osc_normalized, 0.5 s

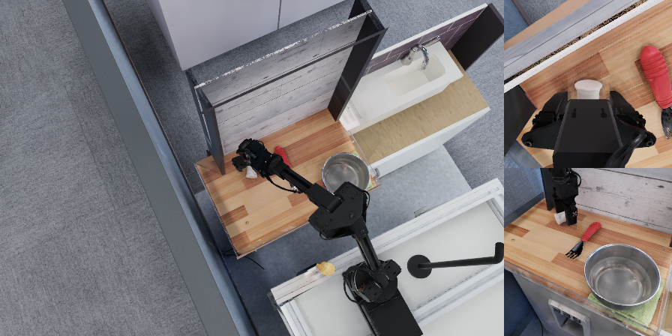R 375 122 20, 2 0 -100, -48 -88 -1, 51. Camera 120 247 1066, 23 -11 -97, -44 -90 0

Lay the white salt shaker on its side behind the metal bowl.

[0.006, 0.002, 0.046, -0.004, -0.004, -0.007, 1.00]
